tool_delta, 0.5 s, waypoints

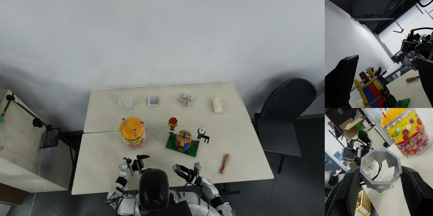R 87 1007 286, -88 -15 46, 28 62 73, 42. L -65 972 307, 86 -51 -6, 31 61 -73, 66. Camera 1159, 0 82 57, 100 0 0

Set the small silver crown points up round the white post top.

R507465570517526532458 L501499500500500501500
